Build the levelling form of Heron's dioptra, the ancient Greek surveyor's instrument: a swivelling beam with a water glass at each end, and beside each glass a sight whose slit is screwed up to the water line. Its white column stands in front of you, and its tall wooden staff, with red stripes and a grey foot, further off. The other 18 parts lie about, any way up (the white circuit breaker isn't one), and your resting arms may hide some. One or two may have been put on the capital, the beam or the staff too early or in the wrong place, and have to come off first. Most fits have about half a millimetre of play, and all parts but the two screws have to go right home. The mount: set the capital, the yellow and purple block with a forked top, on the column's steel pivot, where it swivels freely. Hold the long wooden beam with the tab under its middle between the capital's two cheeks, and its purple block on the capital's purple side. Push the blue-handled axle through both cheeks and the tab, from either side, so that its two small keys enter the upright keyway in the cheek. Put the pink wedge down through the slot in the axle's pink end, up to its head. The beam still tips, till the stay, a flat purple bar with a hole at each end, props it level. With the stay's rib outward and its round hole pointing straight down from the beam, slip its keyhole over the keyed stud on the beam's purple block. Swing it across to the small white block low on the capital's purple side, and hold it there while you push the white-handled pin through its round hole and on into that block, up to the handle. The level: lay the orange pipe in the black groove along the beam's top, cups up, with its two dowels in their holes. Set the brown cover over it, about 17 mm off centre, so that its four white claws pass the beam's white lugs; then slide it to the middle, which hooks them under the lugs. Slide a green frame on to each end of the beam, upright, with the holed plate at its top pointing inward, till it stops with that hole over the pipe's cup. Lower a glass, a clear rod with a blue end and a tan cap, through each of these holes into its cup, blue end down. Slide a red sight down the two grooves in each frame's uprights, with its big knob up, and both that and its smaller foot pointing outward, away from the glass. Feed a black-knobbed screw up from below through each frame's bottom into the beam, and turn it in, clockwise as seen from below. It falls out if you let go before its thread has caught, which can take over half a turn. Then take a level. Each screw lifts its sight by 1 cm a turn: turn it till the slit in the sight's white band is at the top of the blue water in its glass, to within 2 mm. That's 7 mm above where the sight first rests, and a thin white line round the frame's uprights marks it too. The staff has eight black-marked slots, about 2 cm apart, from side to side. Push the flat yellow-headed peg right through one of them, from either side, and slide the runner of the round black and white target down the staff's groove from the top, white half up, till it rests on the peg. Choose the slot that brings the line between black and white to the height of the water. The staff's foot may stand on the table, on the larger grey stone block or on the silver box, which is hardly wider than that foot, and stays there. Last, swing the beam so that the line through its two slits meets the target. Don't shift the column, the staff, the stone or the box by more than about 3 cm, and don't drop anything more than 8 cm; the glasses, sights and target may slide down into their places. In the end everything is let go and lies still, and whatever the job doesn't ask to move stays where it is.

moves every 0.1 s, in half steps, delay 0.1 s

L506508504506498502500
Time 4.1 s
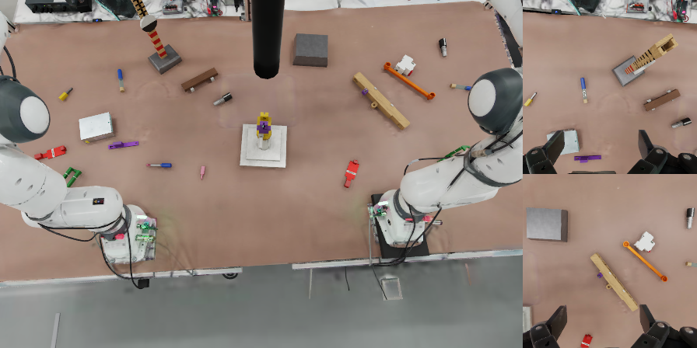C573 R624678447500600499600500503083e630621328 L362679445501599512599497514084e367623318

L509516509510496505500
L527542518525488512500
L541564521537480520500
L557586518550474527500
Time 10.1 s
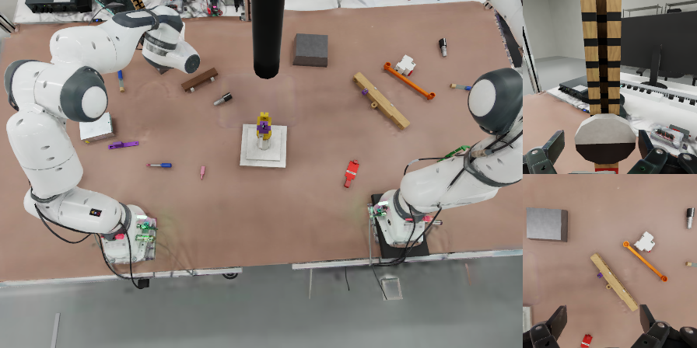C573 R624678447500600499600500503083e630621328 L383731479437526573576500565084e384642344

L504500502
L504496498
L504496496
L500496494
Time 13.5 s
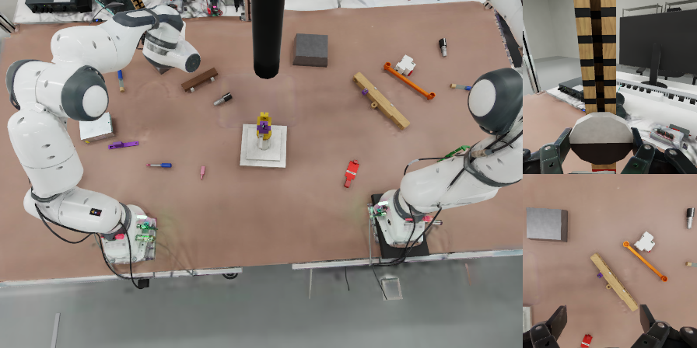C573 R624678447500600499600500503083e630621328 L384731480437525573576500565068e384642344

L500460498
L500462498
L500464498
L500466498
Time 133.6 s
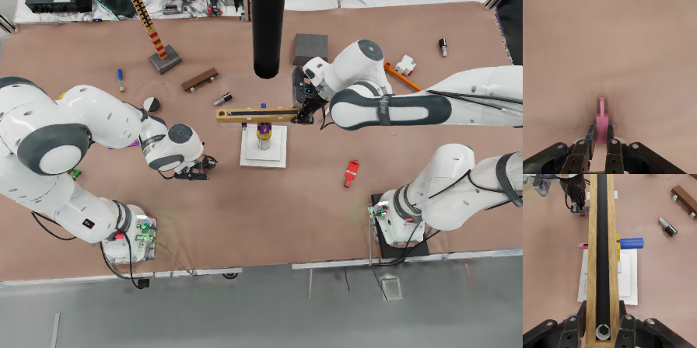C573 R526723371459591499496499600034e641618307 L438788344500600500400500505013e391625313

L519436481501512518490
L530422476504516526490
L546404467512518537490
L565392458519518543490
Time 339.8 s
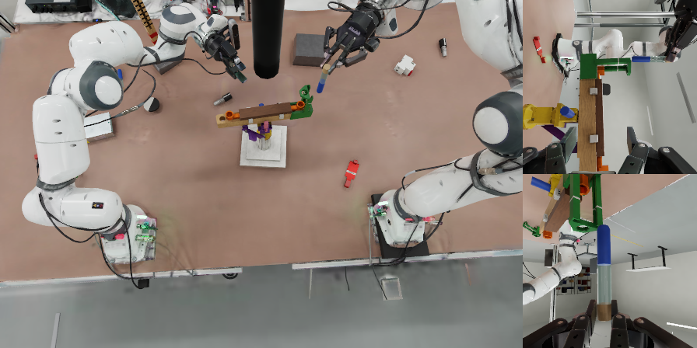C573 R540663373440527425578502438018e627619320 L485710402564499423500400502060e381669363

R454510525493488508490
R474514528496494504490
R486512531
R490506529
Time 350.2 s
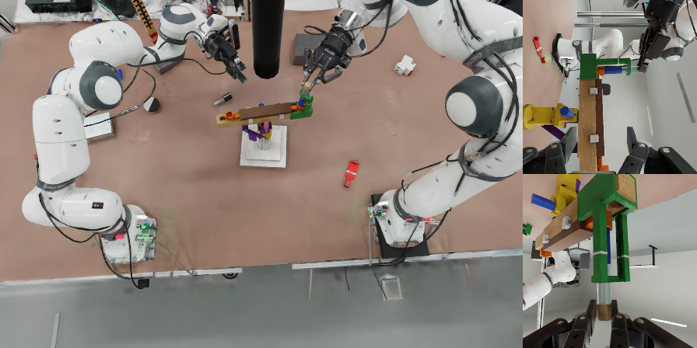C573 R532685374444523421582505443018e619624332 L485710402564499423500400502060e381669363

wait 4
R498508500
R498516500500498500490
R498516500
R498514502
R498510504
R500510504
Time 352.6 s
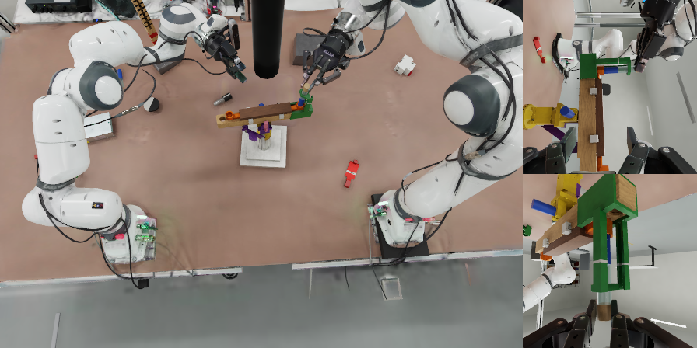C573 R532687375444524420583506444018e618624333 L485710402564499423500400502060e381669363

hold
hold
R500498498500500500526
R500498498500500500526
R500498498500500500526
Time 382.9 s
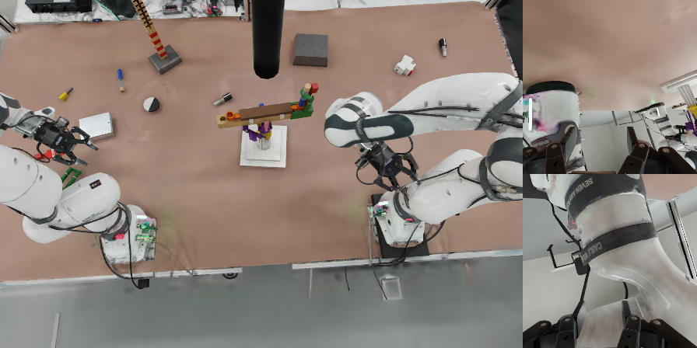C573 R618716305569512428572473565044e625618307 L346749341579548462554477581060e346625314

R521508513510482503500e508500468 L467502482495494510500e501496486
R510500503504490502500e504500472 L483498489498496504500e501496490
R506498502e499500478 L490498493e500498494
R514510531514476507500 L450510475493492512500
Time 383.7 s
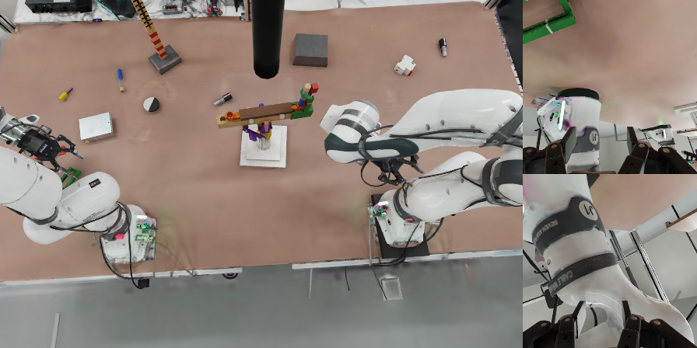C573 R623721317585525454552462577044e626618299 L329752333572559463550494586060e344625311

R477518601541424521500 L352546438476478531500
R456510597541424523500 L363548443476482527500
R438502592539424525500 L375548450476484525500
R412494587536424526500 L404540462481488517500
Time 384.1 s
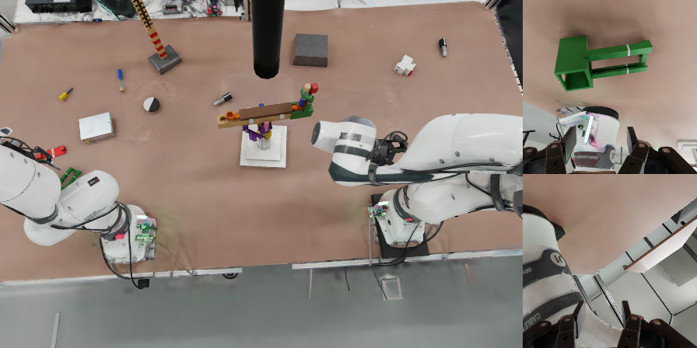C573 R619724334592540496526448581044e632619290 L307757323565568465539510591060e340626310

R393488581534422526500 L430532471485490511500
R375480574534424526500 L459524483490494503500
R365478568532424526500 L477518488492498499500
R359472549530426528500 L487514491494500498500
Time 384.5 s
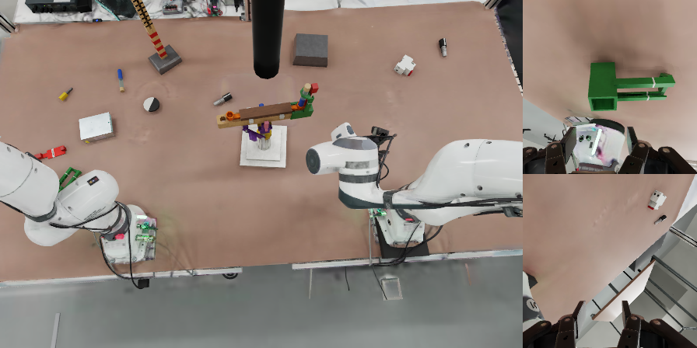C573 R603723348579548539503434575044e639621283 L298760320562570465533517593060e336629312

R353468535528428528500 L491512491
R347460512526430528500 L491510491
R342454498526434528500 L491510491
R339450482524436528500 L492510493
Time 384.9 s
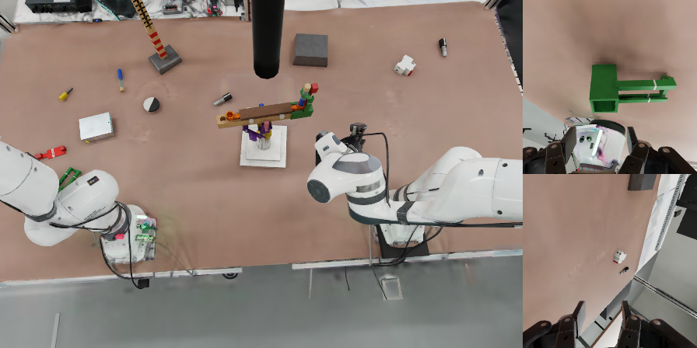C573 R581718355551549571487423562044e645623278 L297760320561570464534518592060e335629313

R335450471522438529500 L494508496
R334448457520438529500 L498504496
R335446447520440529500
R340442430518444527500 L502494500
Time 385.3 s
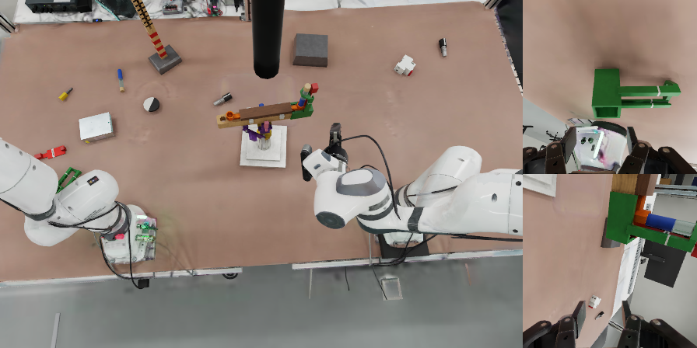C573 R557711353518543589480414546044e650625276 L296762319562569463534520592060e333631315

R343442418516446527500 L504492500
R346442406512446527500 L504492500
R348440398512446527500 L504494500
R362444401510452525500 L504496500
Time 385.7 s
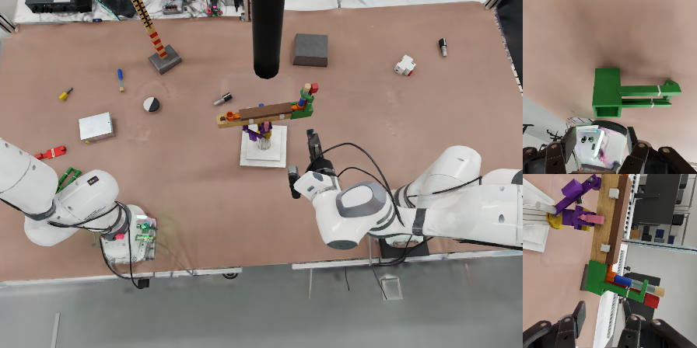C573 R534702343486534593479407530044e651626274 L296762319562569462534520592060e333631315

R374450404509456523500e483492511 L502496500
R403464424503468518500 L502496500
R424478441499476514500 L502496500
R448492461495486510500 L502496500
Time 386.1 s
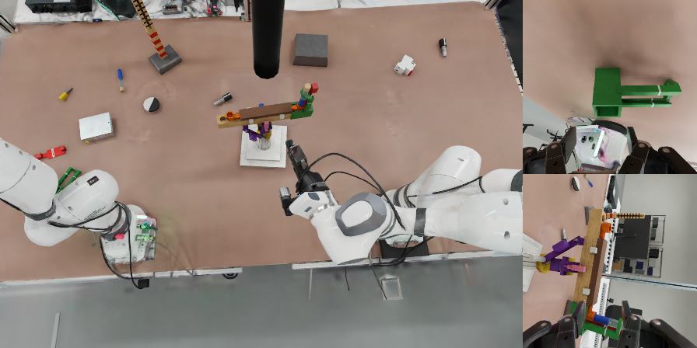C573 R519694332464524590482403519044e651627273 L296762319562569462534520592060e333631315

R462502471493492508500 L502496500
R469506478492496505500 L502496500
R471508480492496505500
R473508480492496505500
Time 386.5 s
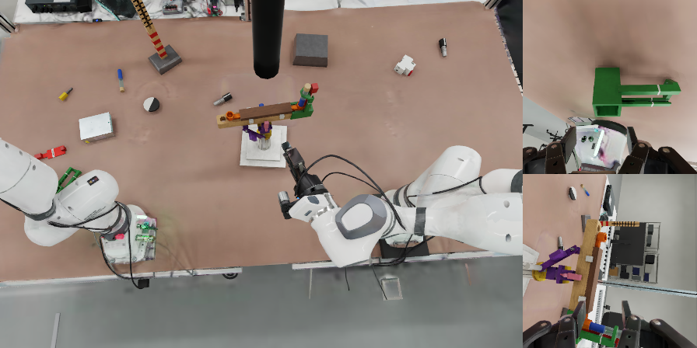C573 R517693330460522589483403517044e651627273 L296761319562569463534520592060e333631315

R473508480492496505500
R477510484492498503500 L504502498
R481510489494498502500 L504502498
R486510493 L504502498
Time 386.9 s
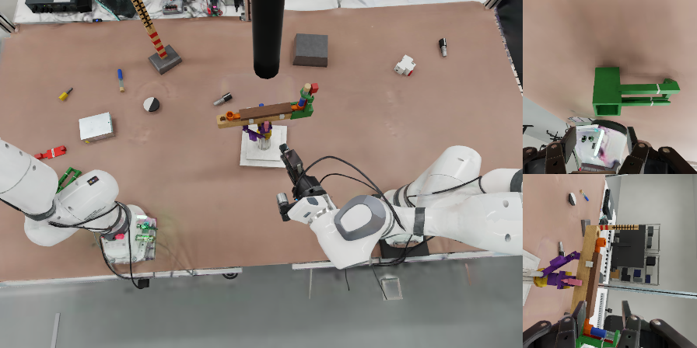C573 R515693328458523588485403519044e650626273 L296761319562569463534519592060e334631314

R494508498 L504502498
hold
R506496502
R506492502
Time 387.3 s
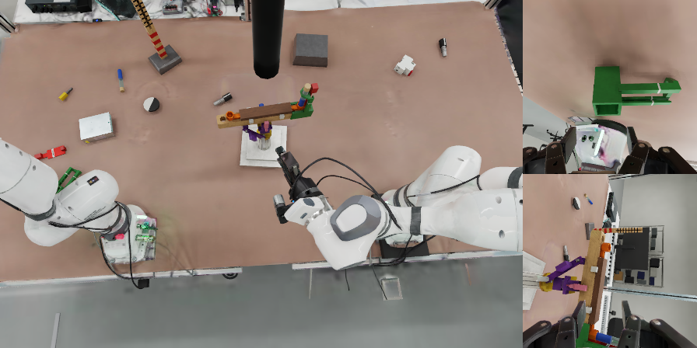C573 R513695327458526587484403521044e648625275 L296761319563569463534519592060e334631314

R506492502
R506492502
R506492502
R506494500
R504494500
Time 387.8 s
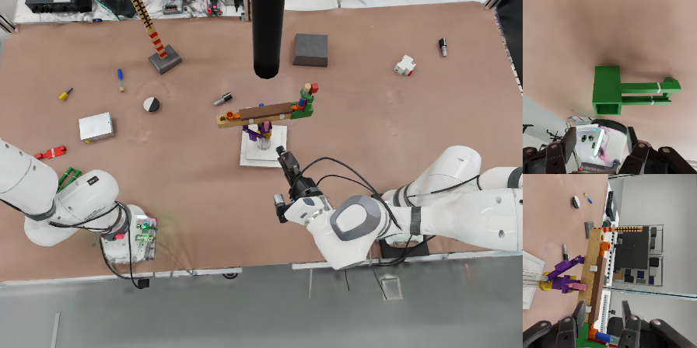C573 R513694328458525587484403520044e648625275 L296761319562569463534519592060e334630314

R504494500
R504494500
R504494500 L498508502
R504496500 L496512502
R504496500 L494526500
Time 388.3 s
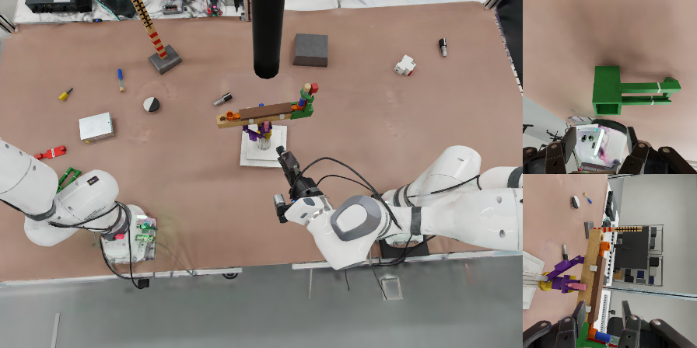C573 R513694328458525587485403520044e648625275 L296761319562569463534519592060e334630314

R504496502 L494538500
R504498502 L496550496
R504500502 L498558494498502500500
R504502502 L505560492
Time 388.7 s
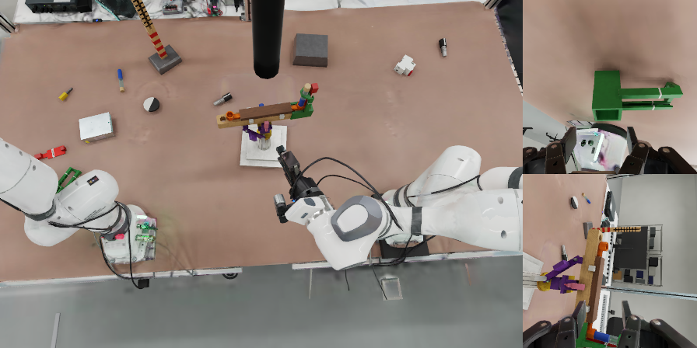C573 R513693328458524587485403520044e649625275 L296765318561570463534519592060e333631315

R504504502 L510558493
R502504500 L516550493
L518544495
L516538497
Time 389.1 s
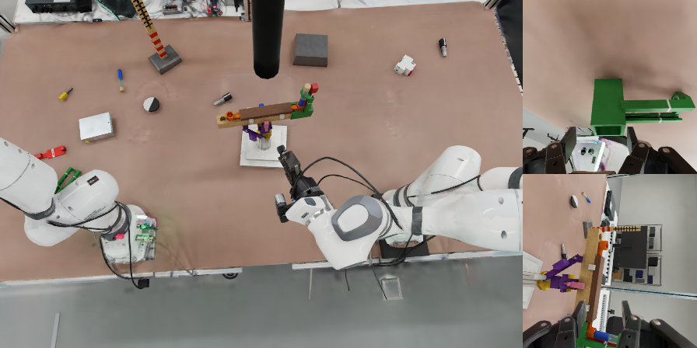C573 R513694328458524588485403520044e649625275 L298770316561570462535520592060e332632316

L514532499
L508528503
L506524504
L502520506
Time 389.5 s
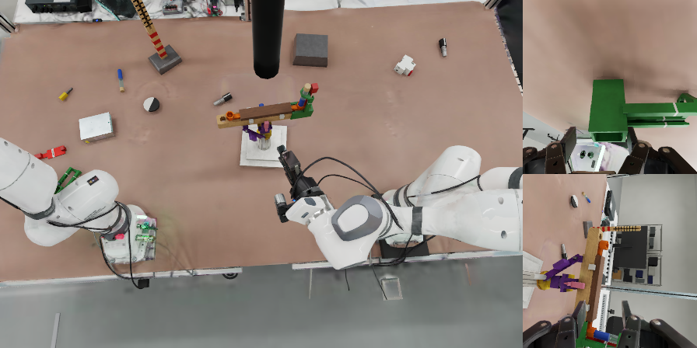C573 R514694328458524588485403520044e649625275 L300773315561570462535520592060e332633316

L501520508
L499518508
L499518508
L499518508
L499518508
L499516508
L497512508
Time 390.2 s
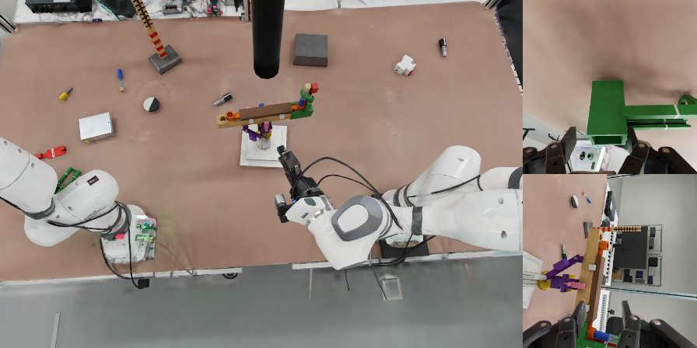C573 R513694328458524587485403520044e649625275 L301774314560570461535520591060e331633317

L497508508
L493502508
L493498508
L494496504
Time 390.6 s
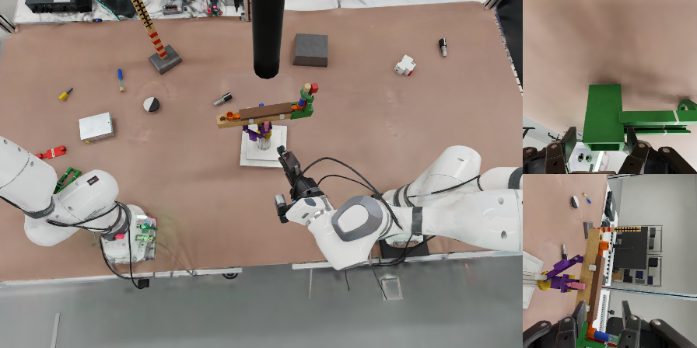C573 R513694328458524587485403520044e649625275 L301776315561569461535520592060e330634318

L498496502
L502496500
L504496498
L504496498
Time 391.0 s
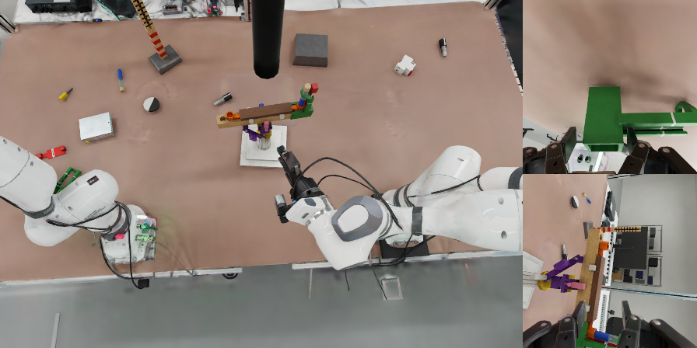C573 R513694328458524587485403520044e649625275 L300775315561570462534520592060e330634318

L504496498
L504498500
hold
hold
hold
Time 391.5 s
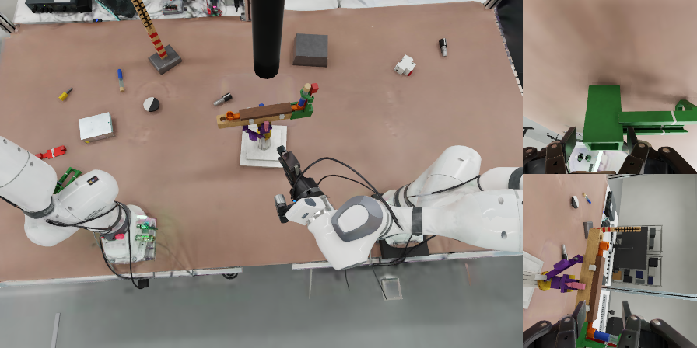C573 R513694328458524587485403520044e649625275 L300775315561569462535520592060e330634318

L500498500500500500460
L500498500500500500460
L500500500500500500460
L500500500500500500460
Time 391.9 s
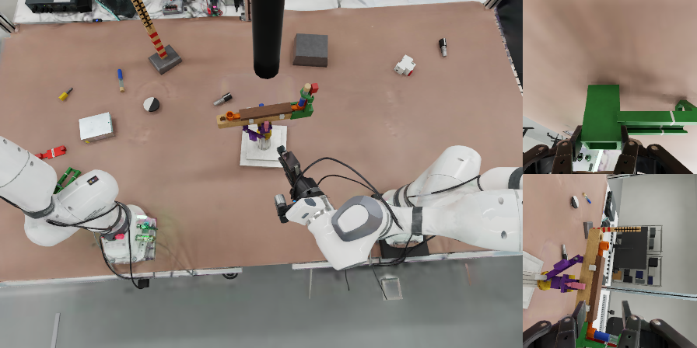C573 R513694328458524587485403520044e649625275 L300775315561569462535520592043e330634318

L500500500500500500460
L500500500500500500460
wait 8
L500492500
L500486500
L504468500
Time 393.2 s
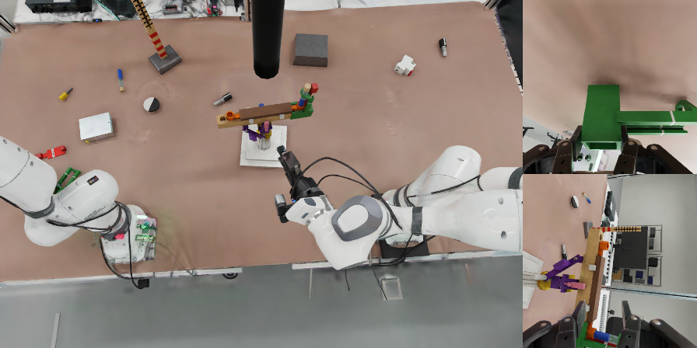C573 R513694328458524587485403520044e649625275 L300775315562569462535520592043e330634318

L510450503502502498490
L532434508508504493490
L551422515513508489490
L585420523521514481490
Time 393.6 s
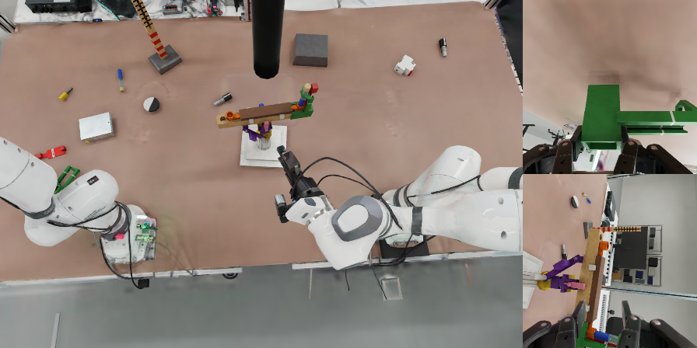C573 R513694328458524587485403520044e649625275 L302770316564567462536517592043e332633317

L616426532528516476490
L644434535532520470490
L658438534536522468490
L664442533536524468490
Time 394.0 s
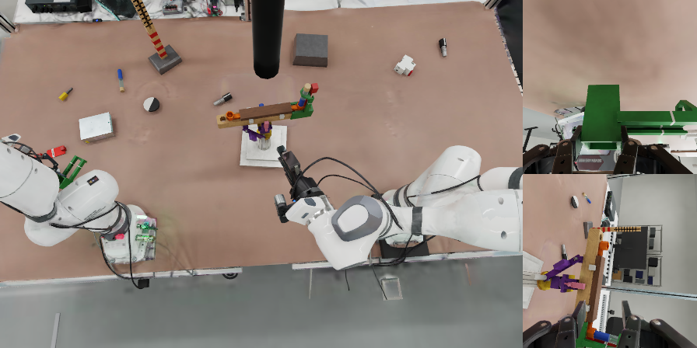C573 R513694328458524587485403520044e649625275 L316760322571561465544499590043e338628312

L664442531536524466490
L664442531536524466490
L662444530536522466490
L661444528536522466490
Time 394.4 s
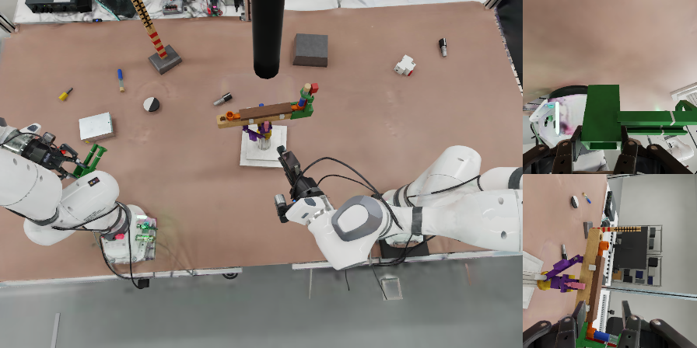C573 R513694328458524587485403520044e649625275 L339752329579551467551473582043e345624308

L659446526536522468490
L659446524536524468490
L657446522538524468490
L657446522536524466490
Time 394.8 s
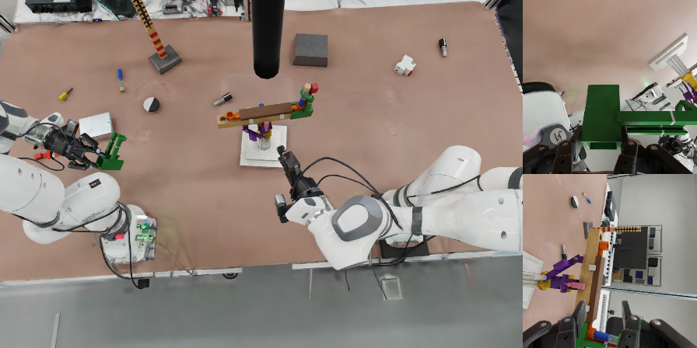C573 R513694328458524587485403520044e649625275 L362744337585540467551448568043e352622307

L655446520536524466490
L653448520536524466490
L653450518536524468490
L651450518536524468490
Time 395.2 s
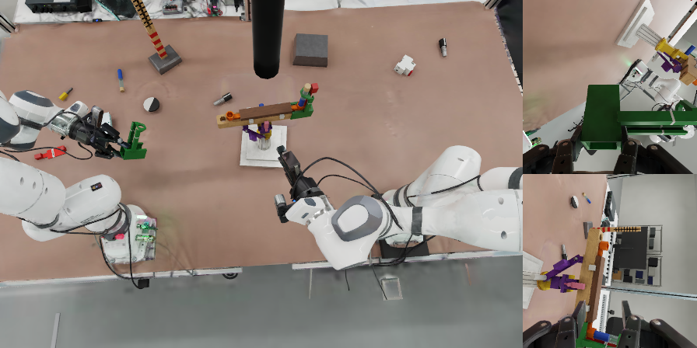C573 R513694328458524587485403520044e649625275 L385735344589528464544426550043e357621307

L651450516536524468490
L647450515534524466490
L645450517534524466490
L643452523534524466490
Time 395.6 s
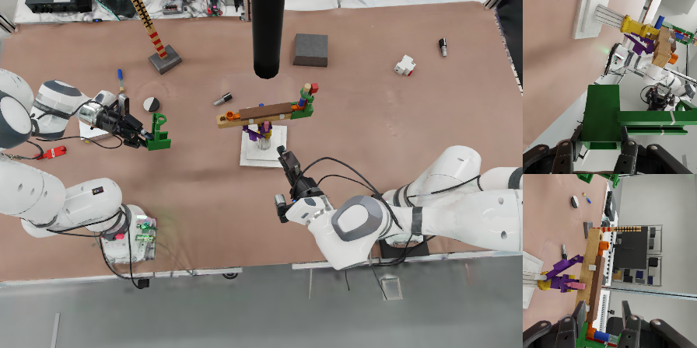C573 R513694328458524587485403520044e649625275 L409727349589518458532410530043e362621309

L640454529534524466490
L634460531532524468490
L630466530528522468490
L610478527520518475490
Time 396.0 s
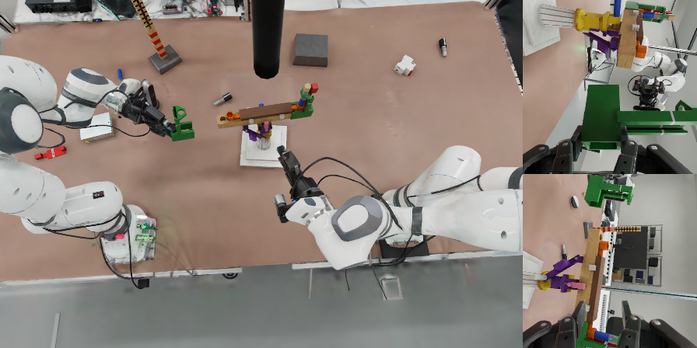C573 R513694328458524587485403520044e649625275 L431719354587511451517402508043e367621312

L593490522513514481490
L563502516507508488490
L541510511502504494490
L522514505
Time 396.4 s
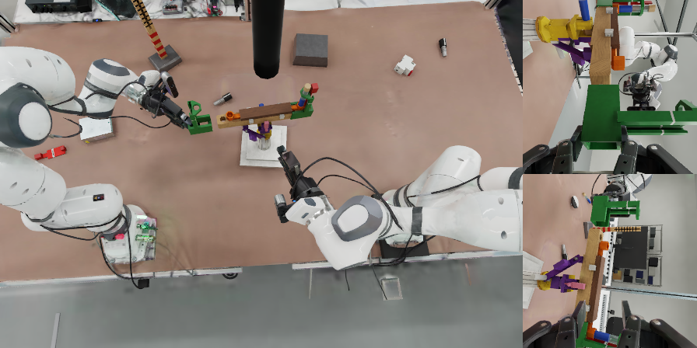C573 R513694328458524587485403520044e649625275 L445715357584506446507400499043e369623317

L512516501
L508514499
L506514498
L506514496
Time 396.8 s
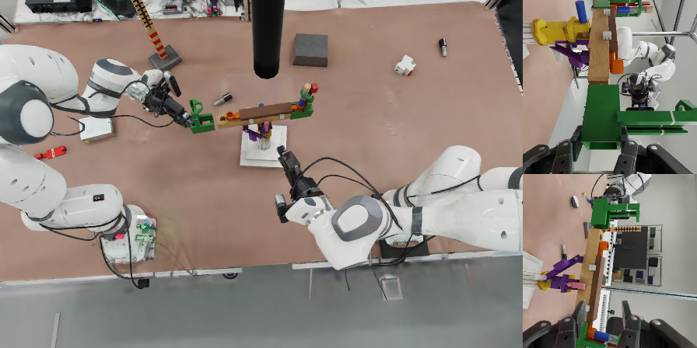C573 R513694328458524587485403520044e649625275 L446715358584505445505400499043e369624319

L506514496
L506514496
L506512496
L502508498
hold
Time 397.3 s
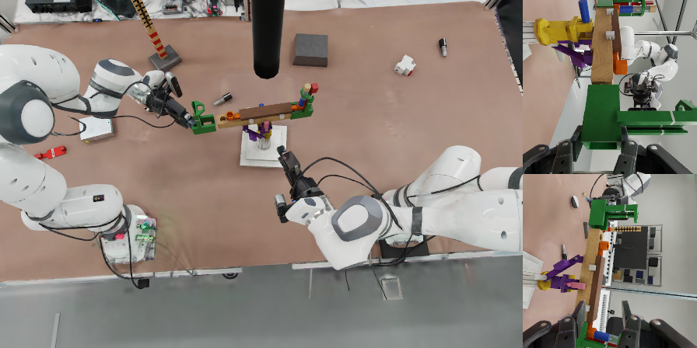C573 R513694328458524587485403520044e649625275 L447716358583506445506400499043e369624320

hold
hold
hold
hold
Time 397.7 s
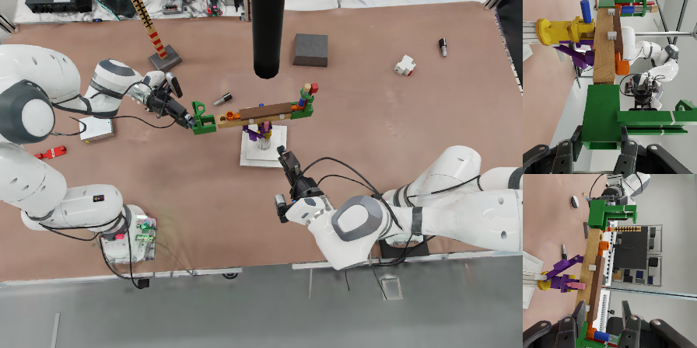C573 R513694328458524587485403520044e649625275 L447717358584506445506400499043e369624320

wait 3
L502498498
L504498500500502502490
L504498500
L506498502
L504498504
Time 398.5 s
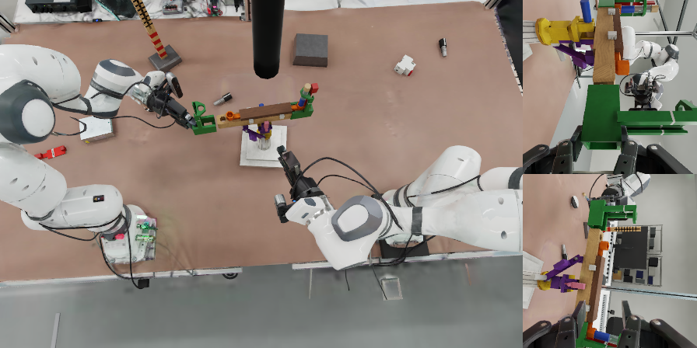C573 R513694328458524587485403520044e649625275 L447717358583506445507400499043e369624320

L502498506
L502498506
L502498506
L502498506
L502498506
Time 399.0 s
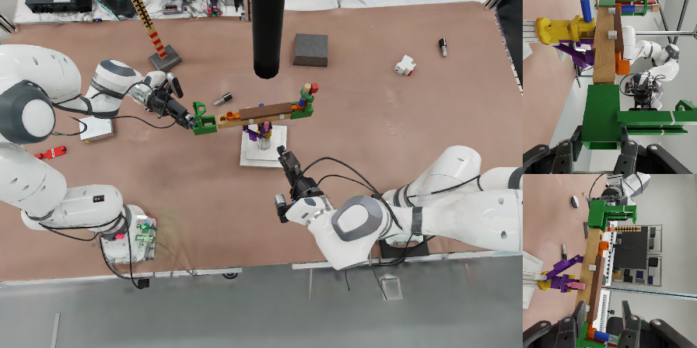C573 R513694328458524587485403520044e649625275 L447717358583506445507400500043e369624320

L502498504
hold
hold
hold
